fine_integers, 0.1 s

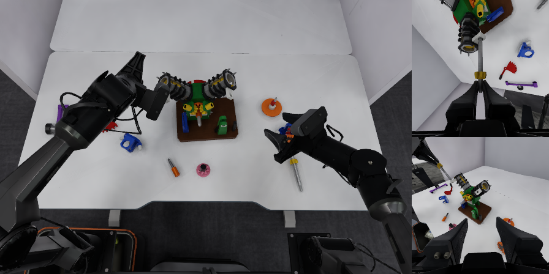R 291 -184 236, 65 58 -49, 67 -74 0, 60. L 372 182 284, 62 12 -78, -73 45 -51, 10. Camera -1 3 849, 39 -1 -92, 1 -100 2
29082,-18449,23632,-22741,-8782,-13312,6035,37224,18184,28358,-13456,20978,-3253,975

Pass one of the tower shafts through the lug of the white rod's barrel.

29087,-18449,23625,-22741,-8782,-13311,5964,37238,17897,28143,-13439,20966,-3287,0
